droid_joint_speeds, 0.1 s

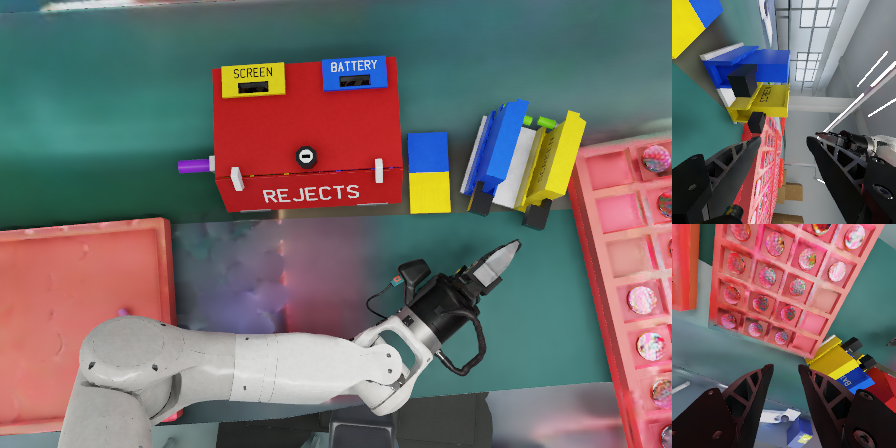R joints 56 -42 -92 -74 -97 -34 -50, 444 -470 248, 15 9 -98, -50 87 0, 32. L joints 47 -71 16 -96 -149 -42 -25, 330 -203 125, 67 -74 -6, 7 -2 100, 58. Camera 301 -1 868, 9 5 -99, 0 -100 -5

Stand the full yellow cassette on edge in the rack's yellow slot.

done
